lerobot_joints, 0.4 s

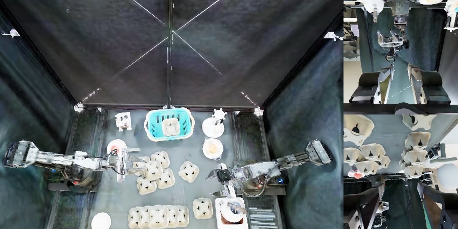R joints 14 -50 57 1 27 7, -80 -196 215, -22 78 -58, -97 -19 12, 60. L joints 0 -32 66 -2 -36 1, 1 113 267, 0 -100 3, 100 0 -1, 22. Camera -223 -3 1254, 44 -1 -90, 2 -100 2
{"right_j1.pos": 14.5, "right_j2.pos": -49.8, "right_j3.pos": 57.3, "right_j4.pos": 1.1, "right_j5.pos": 26.8, "right_j6.pos": 7.4, "right_grip.pos": 99, "left_j1.pos": -0.3, "left_j2.pos": -31.6, "left_j3.pos": 65.7, "left_j4.pos": -1.9, "left_j5.pos": -35.9, "left_j6.pos": 0.7, "left_grip.pos": 37}

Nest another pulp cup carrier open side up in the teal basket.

{"right_j1.pos": 28.0, "right_j2.pos": -43.6, "right_j3.pos": 47.8, "right_j4.pos": 0.5, "right_j5.pos": 49.0, "right_j6.pos": 12.6, "right_grip.pos": 100, "left_j1.pos": -0.2, "left_j2.pos": -32.7, "left_j3.pos": 67.1, "left_j4.pos": -2.3, "left_j5.pos": -34.7, "left_j6.pos": 1.0, "left_grip.pos": 37}
